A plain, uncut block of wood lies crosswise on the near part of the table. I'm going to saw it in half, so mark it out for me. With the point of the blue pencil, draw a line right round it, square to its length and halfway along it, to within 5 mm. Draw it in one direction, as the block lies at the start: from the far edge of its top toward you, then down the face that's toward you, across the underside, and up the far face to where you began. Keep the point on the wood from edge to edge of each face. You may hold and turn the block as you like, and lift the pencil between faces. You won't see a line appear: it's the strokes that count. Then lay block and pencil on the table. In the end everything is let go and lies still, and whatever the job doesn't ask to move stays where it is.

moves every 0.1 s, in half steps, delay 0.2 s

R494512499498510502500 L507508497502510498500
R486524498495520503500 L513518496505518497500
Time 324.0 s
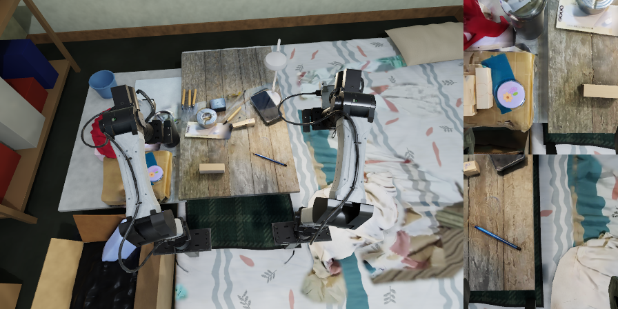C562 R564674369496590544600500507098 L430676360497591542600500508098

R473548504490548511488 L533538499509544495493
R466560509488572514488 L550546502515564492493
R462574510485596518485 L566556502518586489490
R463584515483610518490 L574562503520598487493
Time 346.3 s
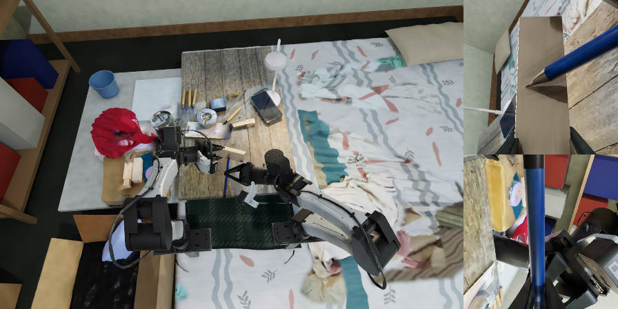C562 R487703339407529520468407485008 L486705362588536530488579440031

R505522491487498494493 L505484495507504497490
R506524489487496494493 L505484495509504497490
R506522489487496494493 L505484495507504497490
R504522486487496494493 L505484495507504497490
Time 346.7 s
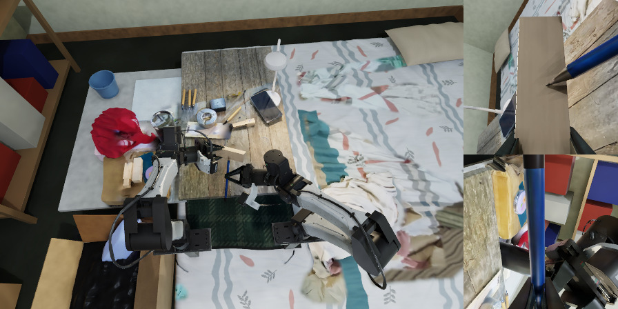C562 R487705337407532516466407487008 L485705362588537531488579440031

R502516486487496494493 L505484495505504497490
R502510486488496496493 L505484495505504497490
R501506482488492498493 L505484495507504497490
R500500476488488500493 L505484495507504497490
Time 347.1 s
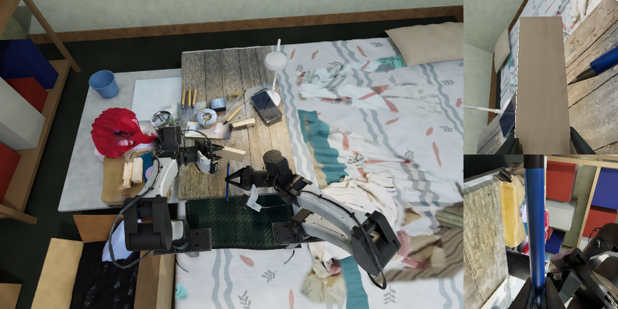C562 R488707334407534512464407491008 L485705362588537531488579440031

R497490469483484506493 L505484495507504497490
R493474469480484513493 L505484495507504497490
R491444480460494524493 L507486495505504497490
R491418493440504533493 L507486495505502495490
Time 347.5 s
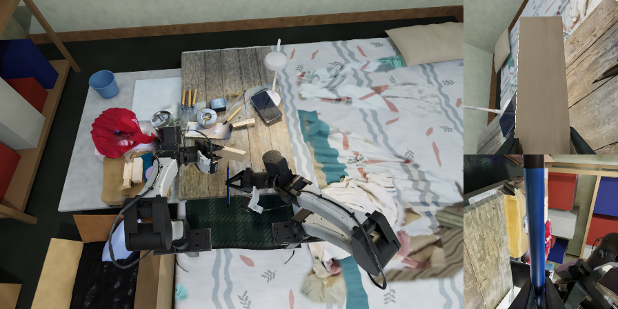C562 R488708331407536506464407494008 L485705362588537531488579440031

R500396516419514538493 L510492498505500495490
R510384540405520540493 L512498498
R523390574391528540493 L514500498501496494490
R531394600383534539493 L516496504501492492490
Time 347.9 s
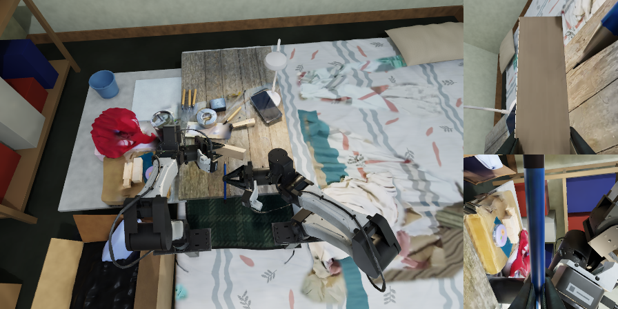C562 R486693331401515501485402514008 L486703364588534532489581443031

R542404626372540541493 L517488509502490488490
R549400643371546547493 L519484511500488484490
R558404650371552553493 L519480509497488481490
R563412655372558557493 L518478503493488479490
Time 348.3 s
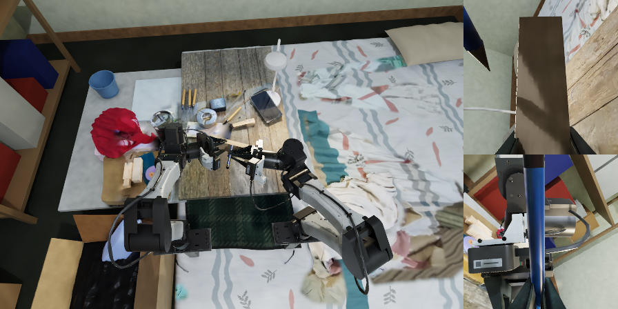C562 R491676347402497518513421560008 L488699367589526537495587451031

R571430648375562562493 L516476498491488476490
R576444641379566565493 L515474494491488476490
R582460624385572567493 L514472488490490474490
R588470610391578568493 L512470486492492474490
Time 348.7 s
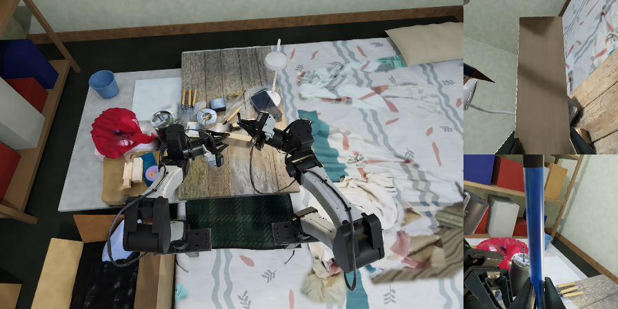C562 R500665368412496548547477585008 L492693369591513541506591459031

R589484582396582569493 L511470481492494474490
R586492562400584570493 L509470479492496474490
R589500530406590571493 L508468477492496474490
R590500506414592572493 L506468475490498474490
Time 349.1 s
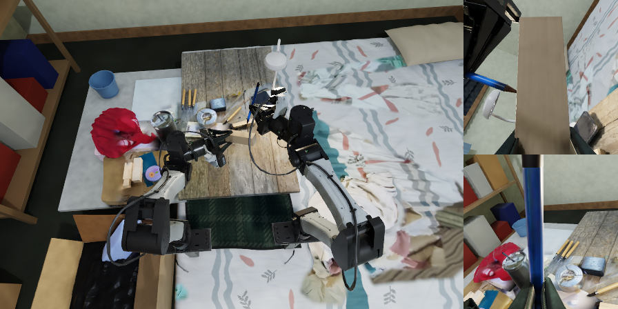C562 R509664380431511571570533563008 L494686367592501540516591463031

R587508475418594575493 L504468470492498474490
R580508451424594577493 L503468470492500474490
R554520425419586579493 L500474472491500476490
R528532411415578582493 L498478475489500478490
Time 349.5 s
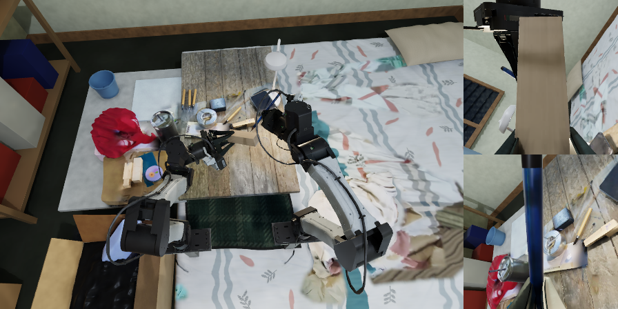C562 R520671379458541581570572500008 L496679362592488537525590466031

R500538407413570582493 L496488483489498482490
R482538406413562582493 L497492491490496486490
R468520420429542570493 L496496497492494489490
R458510431443524558493 L496498501493492491490
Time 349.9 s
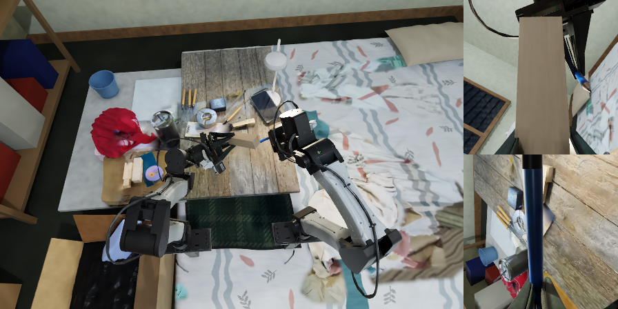C562 R525681361469569566534572440008 L497674357592480533532588465031

R462490458468510540493 L495500503493492493490
R471482479484502528493 L495502503493492493490
R483480495496502516493 L494502511495490495490
R491480503500502510493 L491506519493488495490
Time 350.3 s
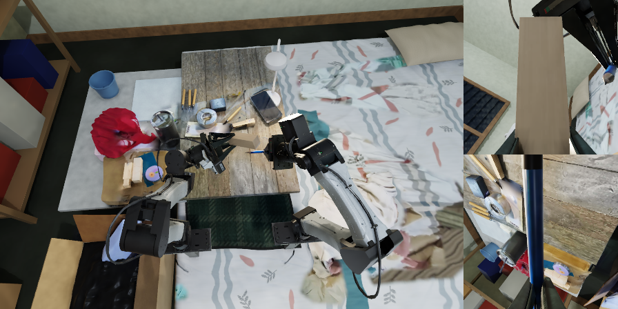C562 R520685349456577546502552415008 L497674356592478532533587464031

R499494510500504502493 L493504519495488495490
R504508515499504496493 L493502517495490495490
R504508515 L492502515497490495490
R504508513 L492500515497490495490
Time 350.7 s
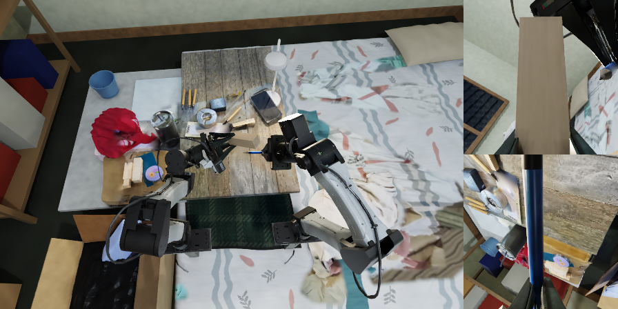C562 R518685349453577544500550413008 L497674357592479533533587463031

R505504509 L492500513497490495490
R505504509 L494498513497490495490
R505504509 L494498513497490495490
R505504509 L492498513497490495490
R505504509 L492496513499490496490
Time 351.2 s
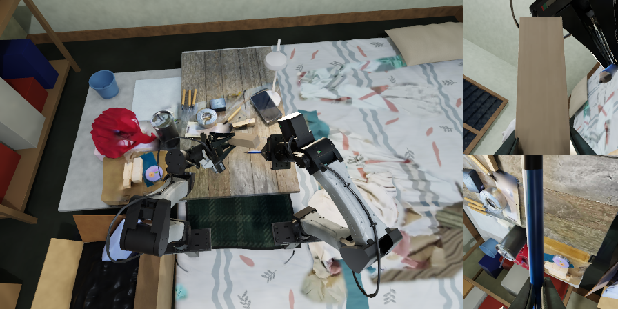C562 R518686349453577544501549413008 L497674357592479533533586462031

R503504507 L492496513499490496490
R503502507 L492496513499490496490
R505502507 L492496513499490496490
R505502507 L492496511499490496490
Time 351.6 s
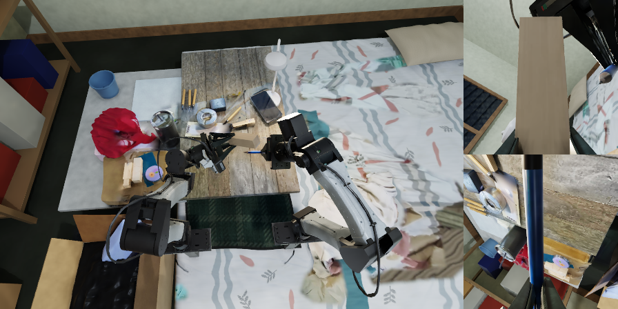C562 R518686349454577543501549413008 L497675357592479533533586462031

R505502507 L495498509499490496490
R503502507 L495498507501494496490
R503502507 L495498505500494498490
R505502507 L495500503
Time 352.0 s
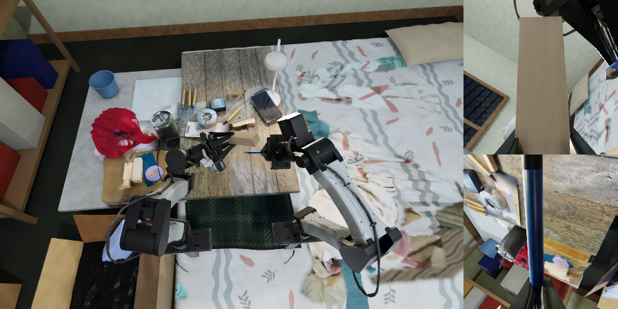C562 R518686349454577543501549413008 L497674358591479535535586462031

R505502507 L497500504
R505502507
R505502507 L498498502
R503502507 L496498501
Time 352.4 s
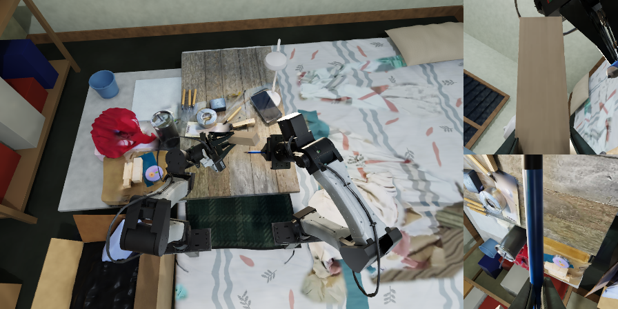C562 R518686349454577543501549413008 L497674358591479535535585462031

R503502507 L496498501
R505502507 L496498501
R505502507 L496498501
R505502507 L498498502
R503502507
R503502507
R505502507
R505502507
R505502507
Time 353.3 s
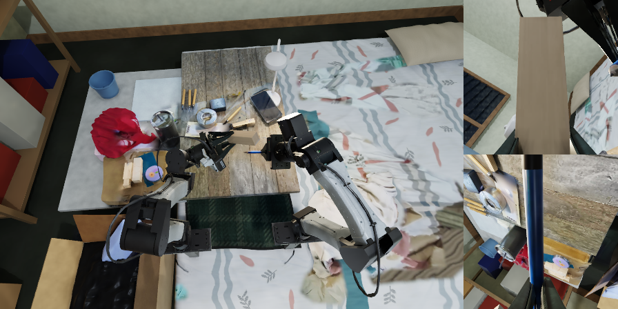C562 R518686349454577543501549413008 L496674359591478536536585462031

R503502507
R503502507
R505502507
R505502507
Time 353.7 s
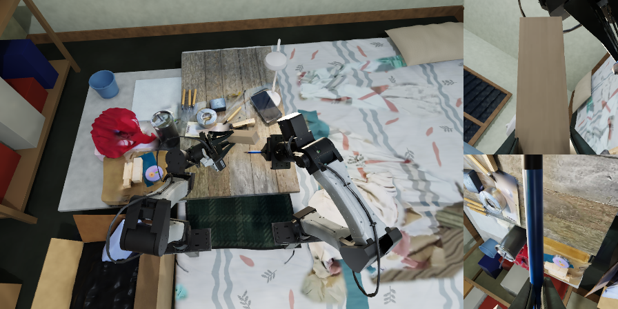C562 R518686349454577543501549413008 L496674359590478537536585463031

R505502507
R503502507
R503502507
R505502507
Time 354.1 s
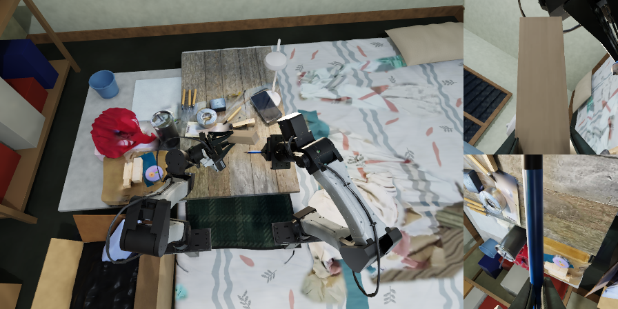C562 R518686349454577543501549413008 L496674359590478537536585463031

R507502509
R506500511503504496493
R505496519507506497493
R506490525510506498493
R506488529512508498493
R506488529512508498493 L500500498498502498490
R506488527512508498493
R505490523510506498493 L500500500498500500490
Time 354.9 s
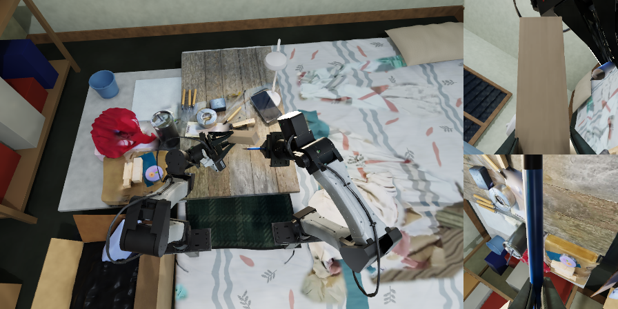C562 R517684352453574547499553415008 L496674359590478537536585463031

R509490522509508497493 L500504502
R511492520509508495493 L500502502500500502490
R515492520509510495493
R519492523509512493493 L500502500498502500490
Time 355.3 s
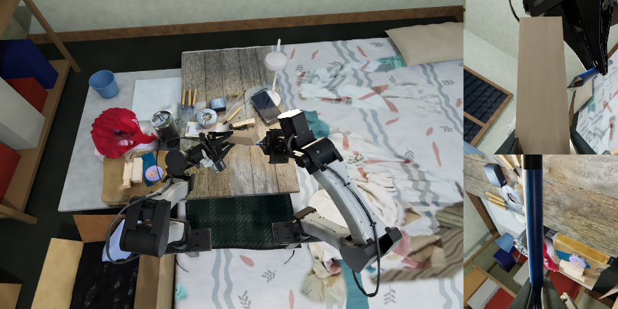C562 R517682355453571553497558419008 L496674358590477537537585463031

R520492525509514491493
R522490526511514492493 L502504498
R524490526509516491493 L502506498
R524490526509516491493 L502506498
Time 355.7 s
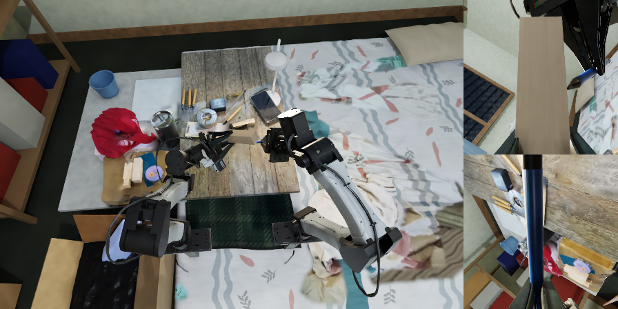C562 R518681357456570556496561421008 L496674359590477538537585464031

R527490524509516491493 L502506498
R527492524509516491493 L502506498498502502490
R527492524509516491493 L502506498
R527492522510516489493 L502506498
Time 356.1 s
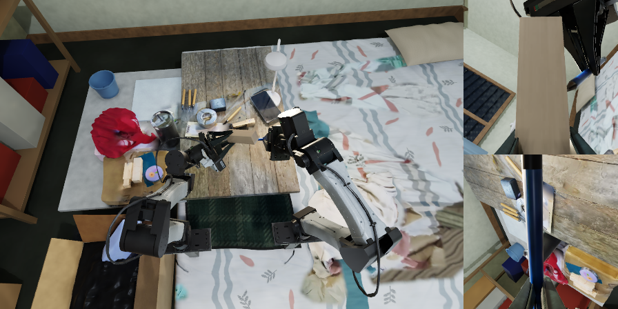C562 R520680359460569560495564423008 L496673359589477538538586464031

R529496523508516489493 L502506498496504501490
R529498521508516489493 L502506498494504501490
R531496523514506476493 L502506498496504501490
R535494525520498465493 L503506496
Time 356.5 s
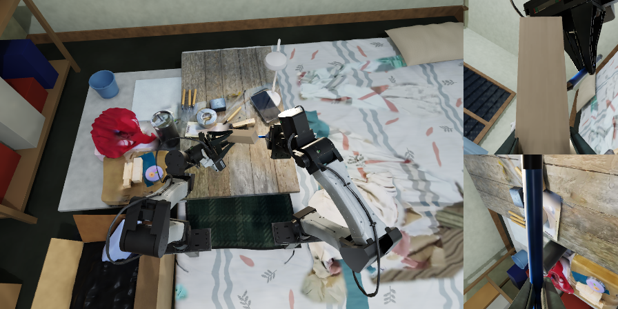C562 R522680361465568564494567426008 L496673359589477539538585464031

R529484533535476443493 L503504496
R523472538546456426493 L503506496
R503462537556436413493 L503504496
R483456532560422410493 L503504496
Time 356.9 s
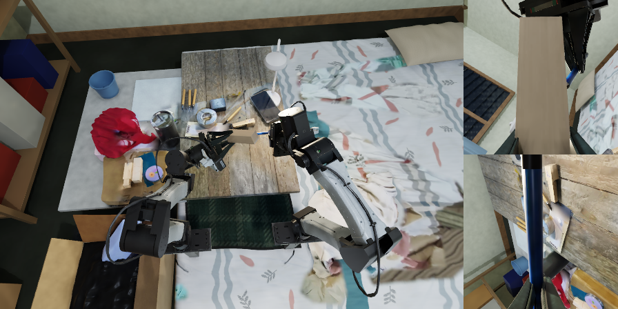C562 R524677364471564571508576435008 L496674359589477539538585464031

R468452523566414409493 L503504496
R457452516569410407493 L503504496
R451458505565414417493 L503504496
R448462498562420426493 L503504496
